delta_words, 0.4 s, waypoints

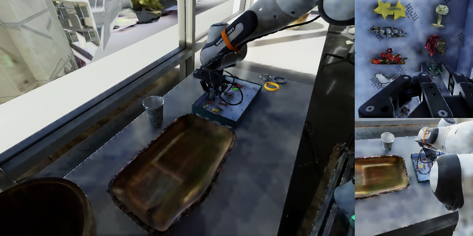R 152 558 789, 0 100 1, -83 -1 55, 24. Camera 574, -3 66 75, 100 4 0

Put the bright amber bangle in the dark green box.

R right 1 up 2 near 2 tipaway 0 open 15
